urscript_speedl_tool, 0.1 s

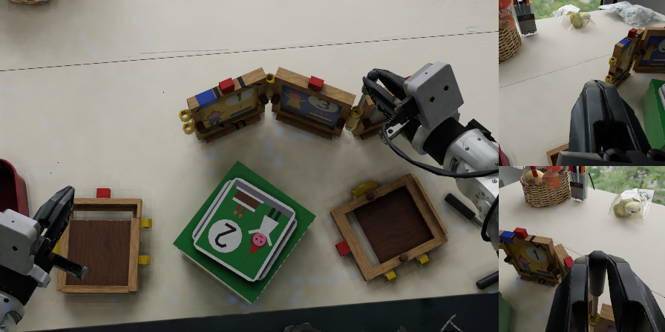R 150 732 320, -61 26 75, 78 -1 63, 13. L -212 749 182, 39 21 90, 92 -1 -40, 0. Camera 946, 0 96 28, 100 0 0

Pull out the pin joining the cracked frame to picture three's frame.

speedl(in_tool([-0.019, 0.003, 0.010, 0.00, 0.00, 0.00]), a=5) # right
rq_move(255) # right
speedl(in_tool([0.000, 0.000, 0.000, 0.00, 0.00, 0.00]), a=5) # left
rq_move(255) # left
